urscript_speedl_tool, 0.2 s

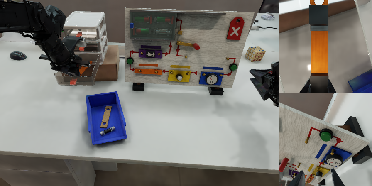R 374 336 456, -33 23 91, 45 89 -6, 33. L -227 368 506, 10 92 37, 97 0 -26, 20. Camera 483, 1 67 74, 100 -1 0

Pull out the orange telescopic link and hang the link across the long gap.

speedl(in_tool([0.000, 0.000, 0.000, 0.00, 0.00, 0.00]), a=5) # right
rq_move(157) # right
speedl(in_tool([0.045, 0.000, -0.090, 0.00, -0.33, 0.00]), a=5) # left
rq_move(232) # left
